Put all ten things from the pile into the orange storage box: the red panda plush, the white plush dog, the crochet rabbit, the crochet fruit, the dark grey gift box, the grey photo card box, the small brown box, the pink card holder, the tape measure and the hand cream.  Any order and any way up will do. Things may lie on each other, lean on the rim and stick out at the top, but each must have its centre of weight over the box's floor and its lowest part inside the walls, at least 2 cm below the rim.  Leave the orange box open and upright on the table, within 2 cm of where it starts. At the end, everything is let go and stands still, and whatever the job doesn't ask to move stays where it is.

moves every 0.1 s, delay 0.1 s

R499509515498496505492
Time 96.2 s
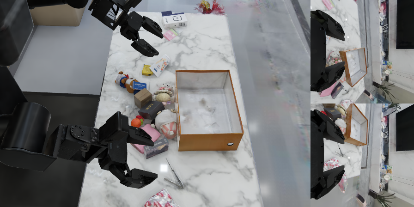C553 R504673331581558510511503401083e371624322 L509671439580558484482498402083e376624459

R497518530496491511492
R498526549495486516481e545517477
R499530558493483519483e563520481
R499535558493482519477
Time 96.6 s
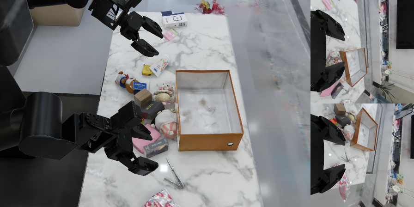C553 R502683344566573516524500403071e382628318 L509671439580558484482498402083e376624459

R500536555494483518484
R500533536496489511489
R502525519498495505495
R498516505499498503500
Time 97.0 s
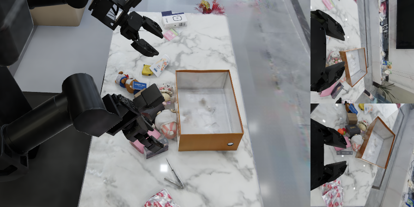C553 R501697362547586521542500409052e403634318 L509671439580558484482498402083e376624459

R500505502e504499495
hold
R501500498
hold
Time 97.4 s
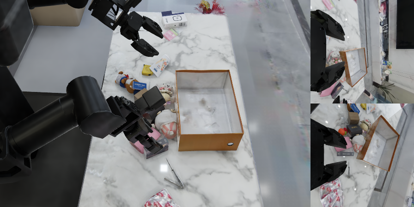C553 R501699363545587522543501410051e405634318 L509671439580558484482498402083e376624459

hold
R504514504
R508528508
R506534507
R505531505
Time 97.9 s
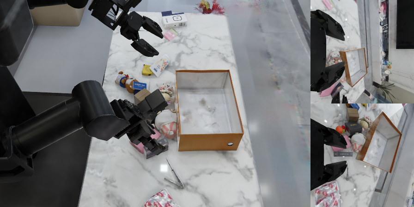C553 R503706364545586522543500410051e406634319 L509671439580558484482498402083e376624459

R505527503
R504523504e511499495
R502513502500500500460e508499493
R501505497499500500460
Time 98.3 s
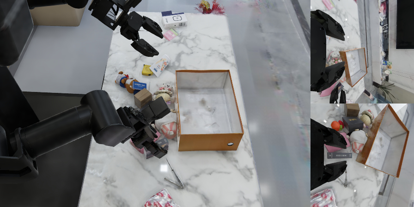C553 R505716366545587522543501410048e409634319 L509671439580558484482498402083e376624459

R501500499499500500467
R500500500500500500485
R500500500500500500489
R500500500500500500488
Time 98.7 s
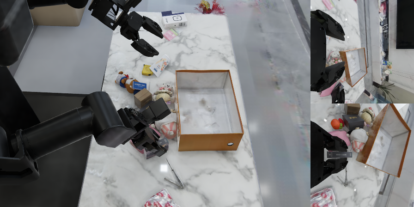C553 R505716366545587521543500410023e410634318 L509671439580558484482498402083e376624459

R500500500500500500488
R497488499
R494475497
R493462495
R492456494
R494463496
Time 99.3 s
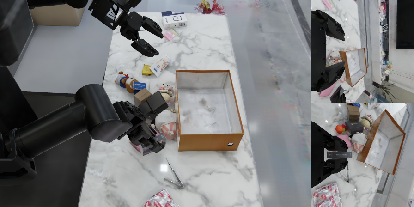C553 R502706365544587521543500410023e408633317 L509671439580558484482498402083e376624459

R497473497e499498491
R498488498e501498491
R502495496
R502498498
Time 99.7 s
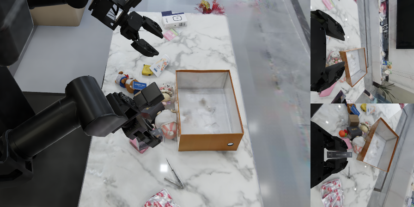C553 R500697364545587521543500410023e407633315 L509671439580558484482498402083e376624459

R502499499
R502499498
R502499498
R501499499
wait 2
R501485499500502499490
R501470499500504499490
R511454505501507499490
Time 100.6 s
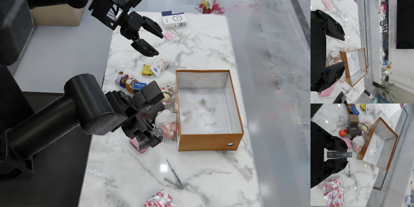C553 R500694363545587520541499409023e408633316 L509671439580558484482498402083e376624459

R520447509501510500490
R545457511499513499490e555498517
R561469518499516499490e562495534
R573479526500517499490e564491541
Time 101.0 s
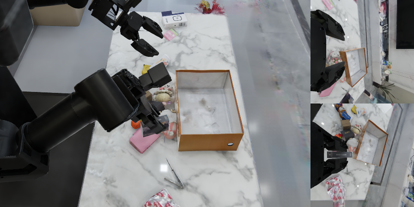C553 R508680368548587514530499405023e418633321 L509671439580558484482498402083e376624459

R567492529501514500490
R558506525500512501490
R557509527500511501490
R541530518499508501490
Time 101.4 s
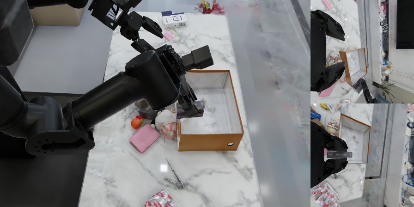C553 R535677379550586505509501400023e440628333 L509671439580558484482498402083e376624459

R526550511498505500490
R507565504e511493500
R500565500
R498555495
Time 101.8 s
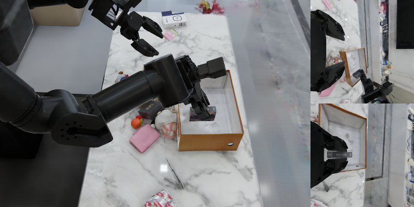C553 R545696384551586502502501400023e450622334 L509671439580558484482498402083e376624459

R497545498
R500530500
R500522497
R500511499500499500514
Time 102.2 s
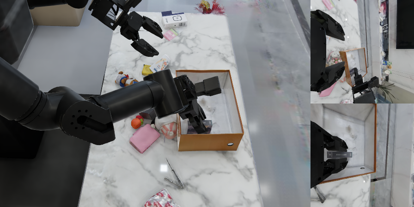C553 R544713383550587501502500400023e453620336 L509671439580558484482498402083e376624459

R501503499499499500510
R501499499500500500508
hold
hold
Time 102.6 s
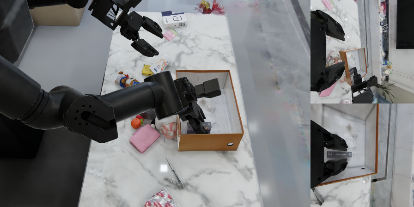C553 R545714383550587502503500400031e454619336 L509671439580558484482498402083e376624459

hold
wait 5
R499486499 L500505507498493503500
R498471499 L499510513497486506500
R498450499 L500513520495479509495e512510473
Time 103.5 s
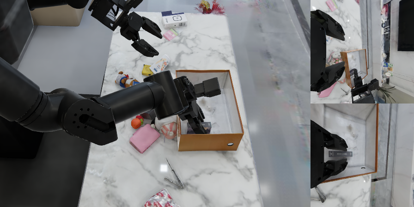C553 R543711382549587501503499400032e453620334 L509674442579561489488497401083e377625456

R496438499 L501514524493474510495e520512480
R490441485501500497507 L503515527493473511493
R482448472501501496507e483504454 L501519527493473512494
R472470456500501497514e472505446 L502518527493473511493e529511504
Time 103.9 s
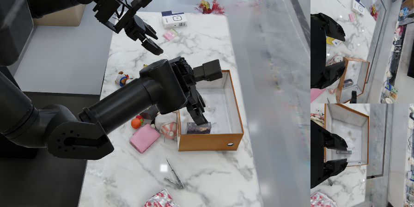C553 R539690377550587501502500400034e448622322 L508681452568573511527490404077e384629448

R470484450500500495511 L501519527493472511495
R464495448501501496516 L502522527493473513494
R465496447500502497511 L502525525492473513495e537509502
R465495448500501497516 L503531523493475514494e539507504
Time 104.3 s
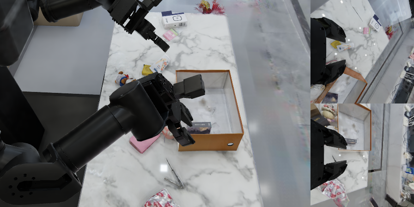C553 R527684356555584499500499400049e434622300 L507690463545585526564490424071e397633448

R466495447501501496512 L502537521494478515500
R465495446501502496517 L503532512496487511500
R465495446500502497512e450472461 L504526503497495507500e521500513
R466496449500501497515e454467466 L501515500498499504500e508499520
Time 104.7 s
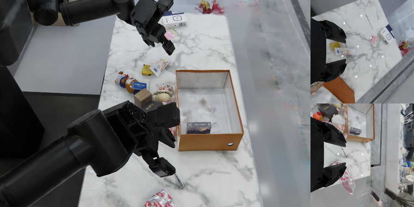C553 R513682333559581499498500400066e416614281 L507703470522593529582498443066e410635448

R468497452500502497511 L501504501
R476498464500502498510
R483499476500501499506 Le499498515
R492499489 Le499498515
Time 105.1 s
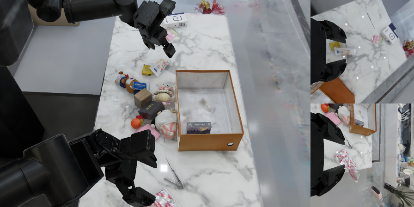C553 R502681316562579497495500400080e402601269 L507705469520594527582499443066e412635453

R498500496 L498501501
L497502499
L498501500
hold
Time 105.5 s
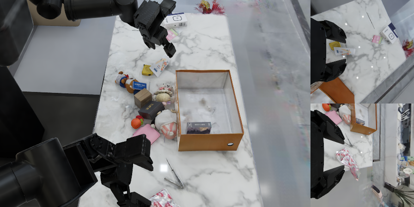C553 R501681314562579497495500400082e400598268 L507705470520594528582500443066e412634457

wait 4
L503515502500501500500
L506530503500503500500
L505533504
L505528505e511497516
L505523504e510496518
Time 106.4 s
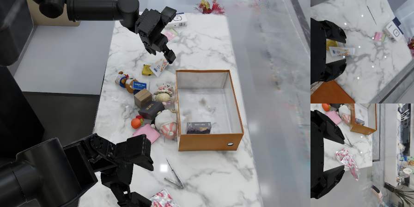C553 R501681314562579497495500400082e400598268 L508716471520594527581499441066e414634458

L504521504
L503511500500501500464
L502503500501500500464
L503499500501500499470
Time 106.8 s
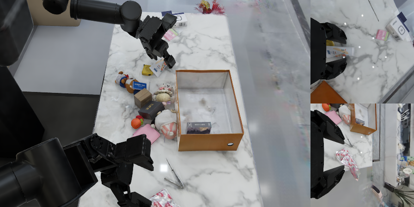C553 R501681314562579497495500400082e400598268 L509723472520594527581500441052e417633462

L503499499500500499486
L502499499499500500490
L502499499500500500490
L502499500500500500490
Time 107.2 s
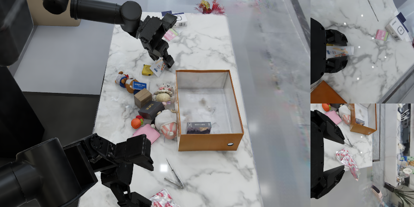C553 R501681314562579497495500400082e400598268 L509723472520594528581500441041e417633462

L500487498
L499474495
L499461494e489497512
L497456494e488496515
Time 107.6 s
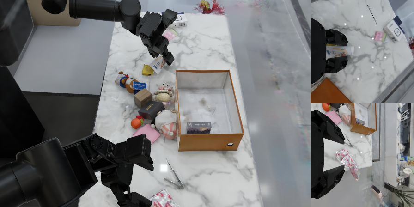C553 R501681314562579497495500400082e400598268 L508716471519594528581501441041e415633463

L499465496
L499476495
L499488498
L501496500
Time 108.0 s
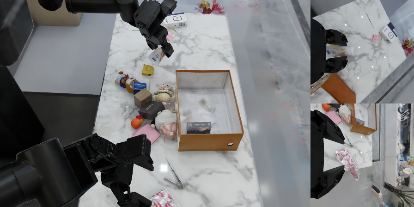C553 R501681314562579497495500400082e400598268 L507704469520594528581500441041e412632466

hold
hold
L501484500501503497490
L501469500502506494490
L502451501503510491490
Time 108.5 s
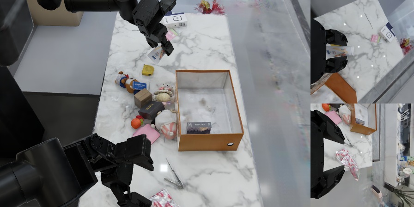C553 R501681314562579497495500400082e400598268 L508699469523593528579499439041e411632467

L501440500504512489490
L513448483503517492490
L523463465503521496490
L535481451501522500490
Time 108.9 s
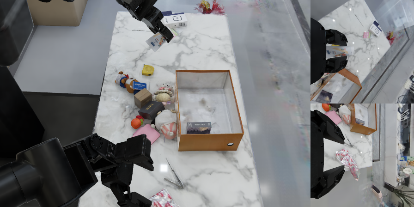C553 R501681314562579497495500400082e400598268 L510680464538589525565494424041e408629474

L540493446501522503490
L541499444501521504490
L542498444500521504490
L541498442500522504490
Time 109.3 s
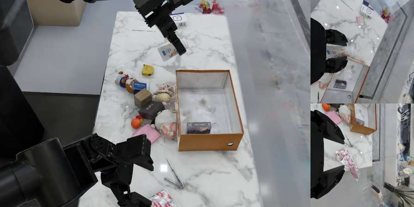C553 R501681314562579497495500400082e400598268 L524678443539591514539498408041e428628472

L542497443500522503490
L539507445500520504490
L537516449501519504490
L523537470501512502490e534482485
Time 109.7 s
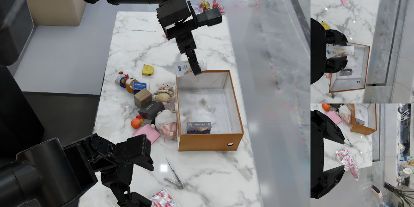C553 R501681314562579497495500400082e400598268 L539682421536593502510499401041e450623463

L512552488501505500490e515491492
L501566502503501501490
L498565502
L500552499
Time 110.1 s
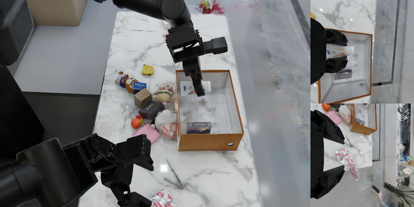C553 R501681314562579497495500400082e400598268 L543704416535594500503499400041e458619458

L500543500
L502528499
L502520499
L503509499500500500514
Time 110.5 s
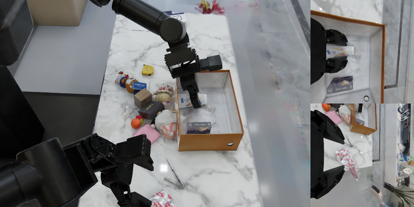C553 R501681314562579497495500400082e400598268 L543720416534594501502500400041e460619452

L502501498500500500512
L502499499500500500509
L501499498
L502498498
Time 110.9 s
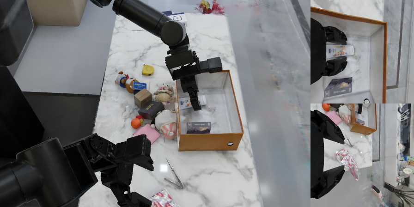C553 R501681314562579497495500400082e400598268 L543722416534594501503500400051e461618451

L502498498
L502498498
L502498498
L501498498
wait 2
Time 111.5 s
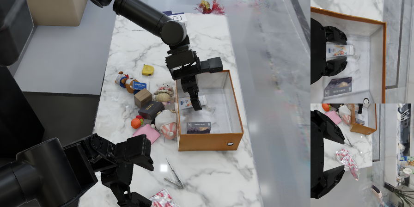C553 R501681314562579497495500400082e400598268 L543722416534594501503500400051e460618451

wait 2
L498486500
L496471500
L495453500
L492443501
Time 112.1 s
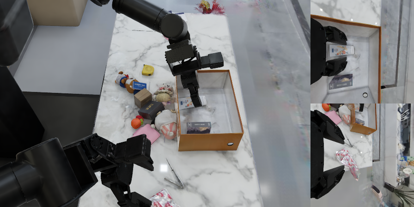C553 R501681314562579497495500400082e400598268 L542713415534594502503501400051e458620455

L486440500499498497500
L480442500499495496500
L458464497498489495500
L444481497498483493500
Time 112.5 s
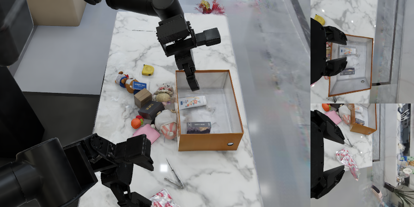C553 R501681314562579497495500400082e400598268 L536689416538592504509500400051e448624461

L429502496498480494506
L429509496498478493506
L428512494498478493508
L427512493498479493505
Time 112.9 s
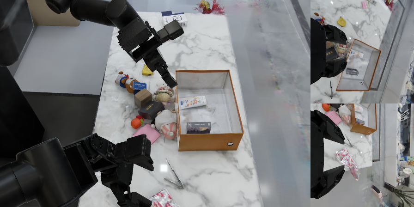C553 R501681314562579497495500400082e400598268 L512687416547587515538496408056e419633461

L433517494500481497505
L438523494501483501500
L462525495502490505500
L481525497503497508500
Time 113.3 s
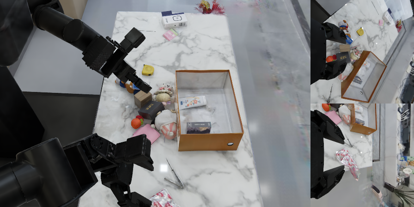C553 R501681314562579497495500400082e400598268 L488694414544585528560495420061e396632454

L497512500503499504500
L501503500
hold
hold
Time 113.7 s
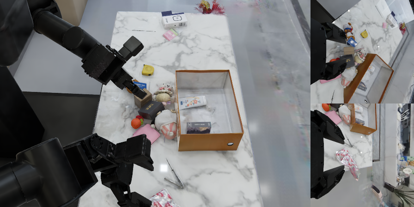C553 R501681314562579497495500400082e400598268 L485698414539587531562500421062e396633451

hold
L503513503500499500494
L505526507500498500494
L506530509500498500495
L506527508
L505522506e513502505
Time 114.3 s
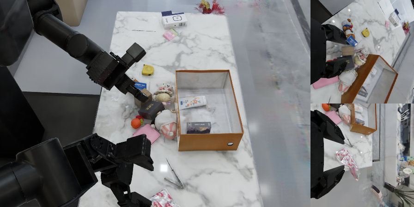C553 R501681314562579497495500400082e400598268 L487708416539587531563500422057e397633450

L505520505e514502507
L504511502500501500475
L501503500500501500475
L501500500500500500480
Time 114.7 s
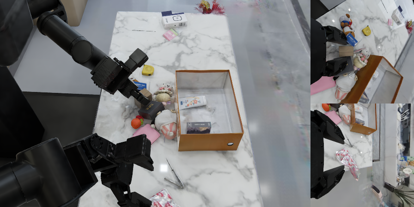C553 R501681314562579497495500400082e400598268 L488714417539587532563500423047e401634451

L501500500500500500490
L501500500500500500490
L500500500500500500490
L497487498
L494475496
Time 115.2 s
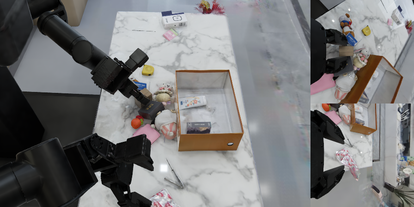C553 R501681314562579497495500400082e400598268 L488713417539587532563500423042e401634452

L492463492
L490458492499500499490
L493466493
L494477495
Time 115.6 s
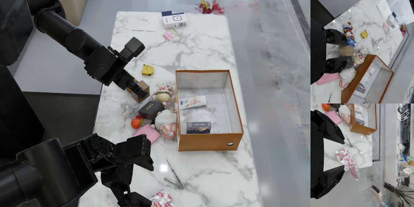C553 R501681314562579497495500400082e400598268 L486699415539586532564499423042e398633453

L496490498
L498497499
L498500501
hold
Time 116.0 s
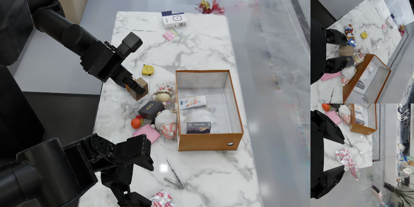C553 R501681314562579497495500400082e400598268 L485694414539586531564499423042e398633454

hold
L505486499499505497490
L511473496498509494490
L527462491496514492490
L538456485495519491490
L555463484496520490490e532502511
